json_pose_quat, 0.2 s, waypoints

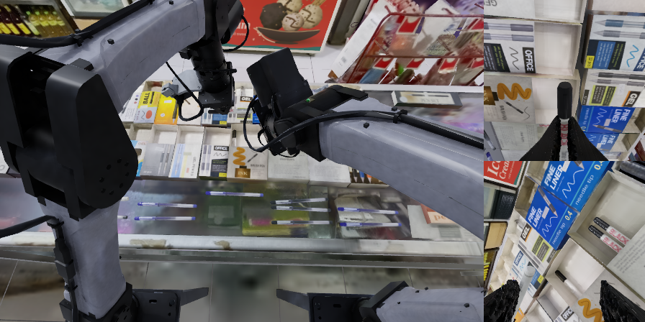R 372 -53 128, 60 5 -80, -71 -43 -56, 67. L 407 55 125, 4 -12 -99, 100 4 4, 8. Camera 57 7 558, 45 1 -89, 2 -100 0
{"right": {"position": [0.372, -0.053, 0.128], "rotation": [0.188, -0.806, 0.499, -0.258], "gripper": 0.067}, "left": {"position": [0.407, 0.055, 0.125], "rotation": [0.056, 0.693, 0.718, -0.028], "gripper": 0.008}}

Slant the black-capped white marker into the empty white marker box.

{"right": {"position": [0.379, -0.049, 0.139], "rotation": [0.212, -0.755, 0.552, -0.283], "gripper": 0.068}, "left": {"position": [0.409, 0.033, 0.133], "rotation": [0.030, 0.693, 0.719, -0.042], "gripper": 0.002}}
